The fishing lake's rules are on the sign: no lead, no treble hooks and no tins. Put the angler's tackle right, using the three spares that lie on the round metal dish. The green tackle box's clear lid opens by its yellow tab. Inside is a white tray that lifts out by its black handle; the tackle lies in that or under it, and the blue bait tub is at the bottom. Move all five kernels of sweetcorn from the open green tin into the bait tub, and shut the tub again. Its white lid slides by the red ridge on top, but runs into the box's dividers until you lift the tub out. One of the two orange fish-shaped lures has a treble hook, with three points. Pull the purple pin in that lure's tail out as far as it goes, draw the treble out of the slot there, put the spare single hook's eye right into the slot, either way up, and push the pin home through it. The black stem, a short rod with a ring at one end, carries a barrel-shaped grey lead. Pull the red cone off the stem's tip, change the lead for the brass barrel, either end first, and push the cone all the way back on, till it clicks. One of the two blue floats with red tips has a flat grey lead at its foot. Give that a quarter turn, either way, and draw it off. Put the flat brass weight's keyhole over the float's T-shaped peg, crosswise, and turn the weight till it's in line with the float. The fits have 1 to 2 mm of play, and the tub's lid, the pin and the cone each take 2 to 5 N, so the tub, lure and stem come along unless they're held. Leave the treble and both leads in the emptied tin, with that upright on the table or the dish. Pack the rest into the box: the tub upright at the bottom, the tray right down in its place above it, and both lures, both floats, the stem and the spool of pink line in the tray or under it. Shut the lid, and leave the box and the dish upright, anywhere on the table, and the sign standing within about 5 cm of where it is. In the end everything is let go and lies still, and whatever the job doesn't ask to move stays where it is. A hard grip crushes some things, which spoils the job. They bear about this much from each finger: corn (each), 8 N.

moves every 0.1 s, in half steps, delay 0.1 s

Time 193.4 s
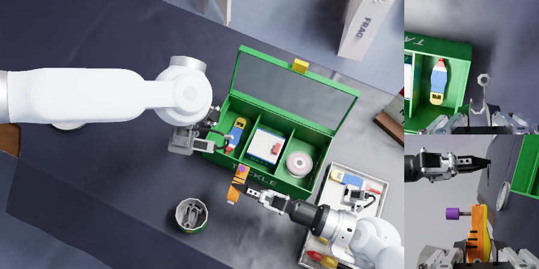C568 R520722313409505540515597521030e613655224 L511722348512595530404504526020e416623315

L614468462507518497490e579506516
L612466463507516497490e579510512
L586478463504512498490
L563484464504510498490
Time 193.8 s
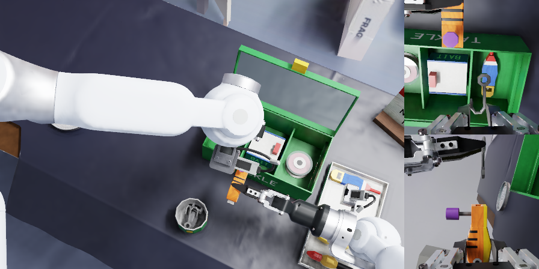C568 R520722313409505540515597521030e613655224 L533716340517593533407504537020e430622317

L524498464
L500506459
L493506473
L495502489
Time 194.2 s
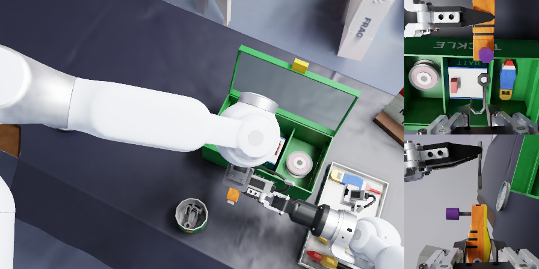C568 R520722313409505540515597521030e613655224 L534716334518592533408504539020e434622317

hold
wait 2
L498500496499498498490
L496502491499496498490
L495502487499496498490
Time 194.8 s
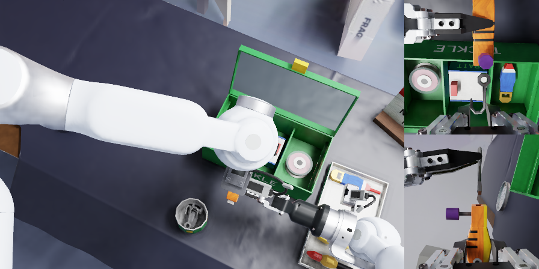C568 R520722313409505540515597521030e613655224 L533716334518592534407505537020e433622317

L496504486
L497504488
L497504488
L495504487
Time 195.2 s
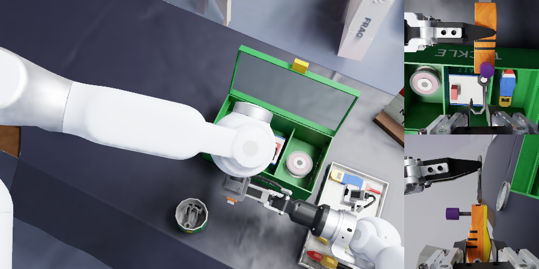C568 R520722313409505540515597521030e613655224 L533717331518592534407505536020e432622317

L494504485
L495504489
L495504489
L495504489
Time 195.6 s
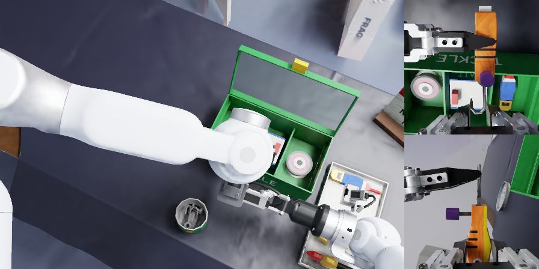C568 R520722313409505540515597521030e613655224 L532717329519592534407505536020e432622317

L495504487
L495504487e501488497
L495506487e501488497
L496502491
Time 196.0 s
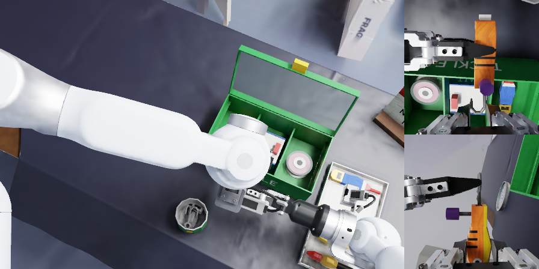C568 R520722313409505540515597521030e613655224 L531718327518592534407505536020e432622317

L498502494
hold
hold
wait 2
L499500498500500500514
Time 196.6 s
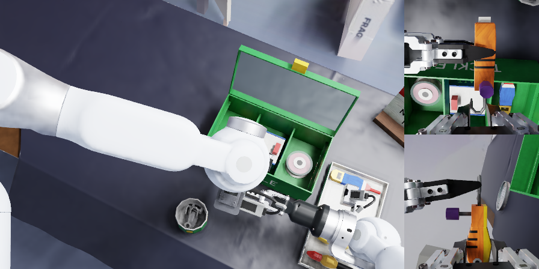C568 R520722313409505540515597521030e613655224 L531718327519592534407505536020e432621317

L500500500500500500512
L501500502500500500509
L502496506
L501482502
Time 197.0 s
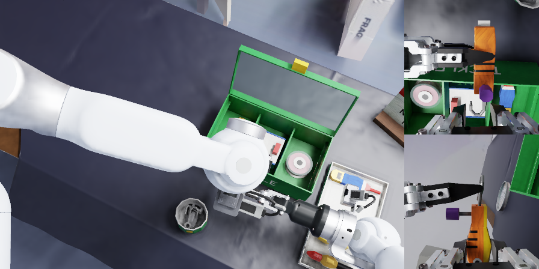C568 R520722313409505540515597521030e613655224 L530718326518593533407505537031e431620317

L499466498
L498446494
L496438491499500498500
L490458482492502501484
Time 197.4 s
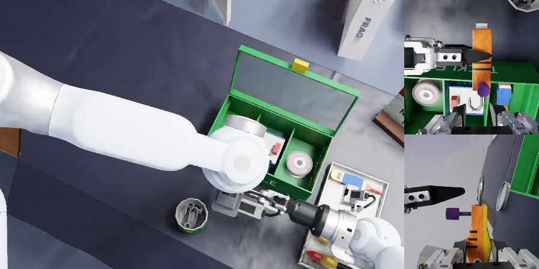C568 R520722313409505540515597521030e613655224 L528710323517593531407505537029e430617316

L486480478489504505484
L481496476488504507473e492480492
L483498477487504505482e494478492
L491496493493502503492
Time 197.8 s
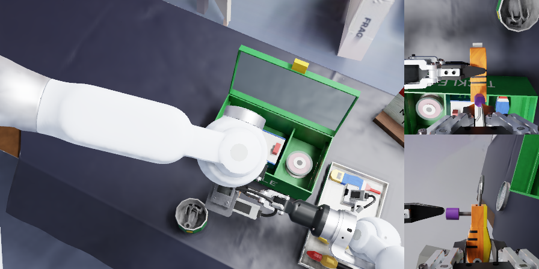C568 R520722313409505540515597521030e613655224 L524710317514597521408504539000e428615315

L498496505
L501494508
L503496507
L503496507
L503496507
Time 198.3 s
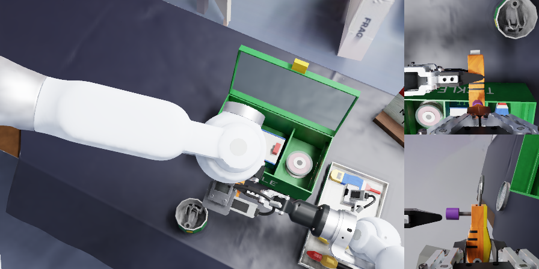C568 R520722313409505540515597521030e613655224 L524710317513597521408504539000e427614315

L502496506
L502498504
hold
hold
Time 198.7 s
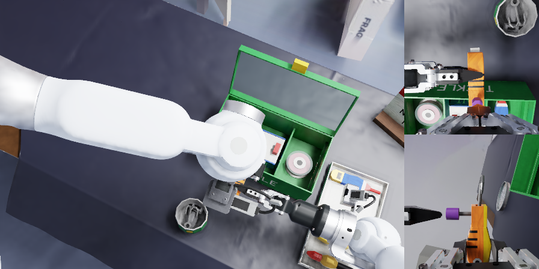C568 R520722313409505540515597521030e613655224 L524710317513597521408504539000e427614315

hold
L503504503
L504508505
L503510501
L500512500
L500514500e510490498
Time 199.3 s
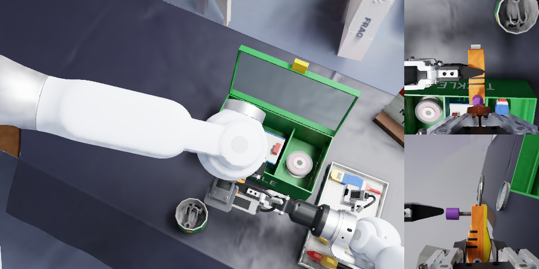C568 R520722313409505540515597521030e613655224 L525710319514597522408505539000e428614315

L500516500e512488497
L498514501
L498514501
L498516501
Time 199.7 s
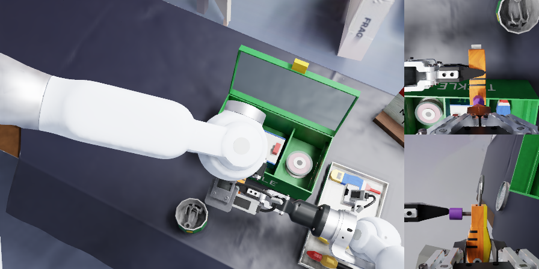C568 R520722313409505540515597521030e613655224 L525712319514597521408505539000e429613314

L498518501
L498518501
L498514501
L497510499
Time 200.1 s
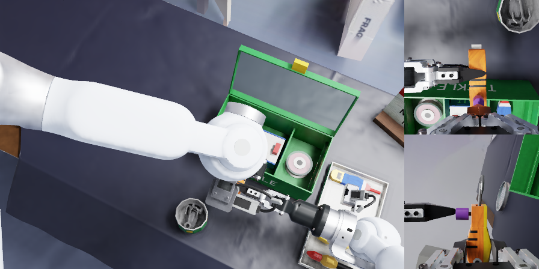C568 R520722313409506541515597521030e613655224 L526714319514597521408505539000e429614315

L497508499
L497508499
L497508499
L497508499
L497508499
L497508499
L496508500
L496508500
L497510499
L497514499
L497514499
L496512502
L496510502
L496510502
R498496501 L496510502
L496510500
L496510500
L496510500
L496510500
L496510500
L494488496
L490468491
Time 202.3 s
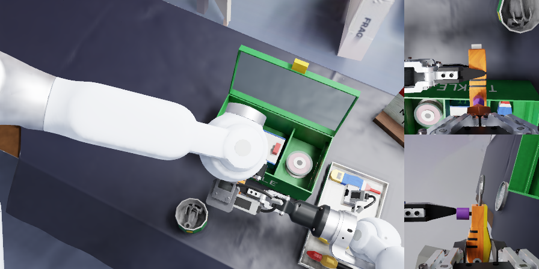C568 R519721313409505540514597522030e613653224 L525713319514597521408504539000e428613314

R520490500503492488490 L478460494499498503500
R542492497504486474490 L469464498496496502500
R577476502511478459490 L439480511494486501500
R597472498513470449490 L414494522494478501500
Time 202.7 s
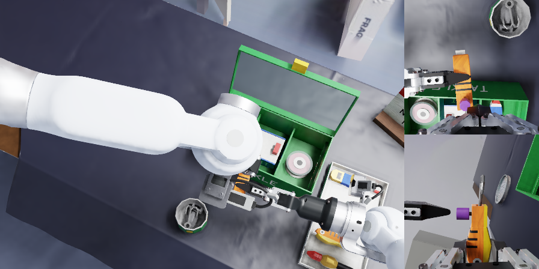C568 R527716311406521526529591530030e613644224 L516707320512597519405505532000e419612312

R617472504515468444490 L391504529490472502500
R623486502516468441490 L382506529488472503500
R624498501516466441490 L379504532490470502500
R627502502516466441490 L380504529490470502500e407508459
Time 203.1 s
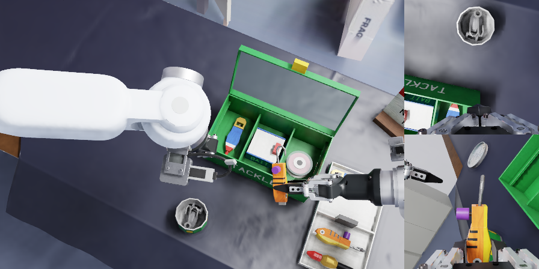C568 R547713309415552508549572549030e612629226 L496707326507599515401505514000e403614307

R627510502515468439490 L382504529488472503540e411510455
R628512500516468441490 L381504531488470503540
R621526498514466442490 L382504533490468502540
R618542497514466442490e470448521 L382504533490470502523
